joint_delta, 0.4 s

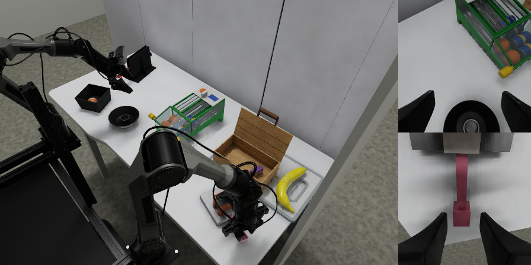R joints -31 92 -42 -10 40 -99, 214 -451 45, -2 -8 -100, 97 -26 0, 37. L joints -3 69 -43 -30 36 53, 293 212 191, 52 -38 -77, -59 -81 0, 80. Camera -122 -603 836, 48 49 -73, 72 -70 0

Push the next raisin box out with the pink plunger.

R503518516481468519499 L500500500500500500501
